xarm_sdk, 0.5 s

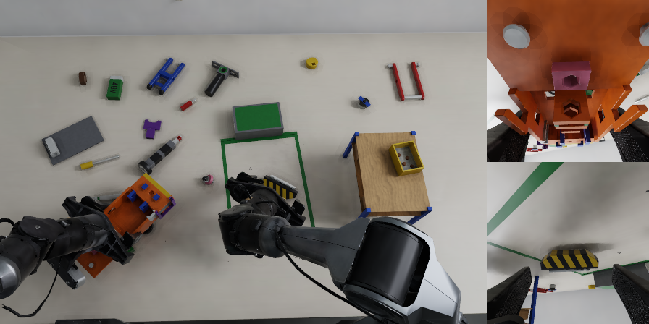R 287 -67 46, 54 -33 -77, 53 85 1, 94. L 221 237 68, 37 -33 -87, 68 73 1, 80. Camera 3 3 850, 41 -1 -91, -2 -100 0
right.set_servo_cartesian([286.9, -66.9, 46.2, 179.2, 39.4, 147.7])
right.set_gripper_position(801)
left.set_servo_cartesian([221.0, 237.3, 68.4, 179.3, 29.6, 136.9])
left.set_gripper_position(681)

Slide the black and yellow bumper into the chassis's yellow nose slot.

right.set_servo_cartesian([295.7, -76.5, 30.5, 179.1, 36.8, 149.6])
right.set_gripper_position(803)
left.set_servo_cartesian([221.2, 237.3, 68.6, 179.3, 29.7, 136.9])
left.set_gripper_position(328)
